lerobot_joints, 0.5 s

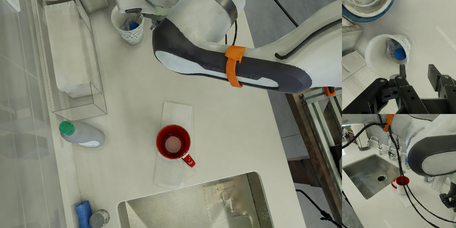R joints -26 25 -22 -97 11 136 -92, 510 -527 174, 17 -22 -96, -63 73 -28, 34. Camera 554 -162 889, -5 -17 -99, -96 28 0
{"j1.pos": -26.3, "j2.pos": 25.0, "j3.pos": -22.1, "j4.pos": -97.2, "j5.pos": 10.7, "j6.pos": 136.3, "j7.pos": -91.8, "grip.pos": 40}

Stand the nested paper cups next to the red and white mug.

{"j1.pos": -27.7, "j2.pos": 26.1, "j3.pos": -21.1, "j4.pos": -95.0, "j5.pos": 12.2, "j6.pos": 135.0, "j7.pos": -93.6, "grip.pos": 41}
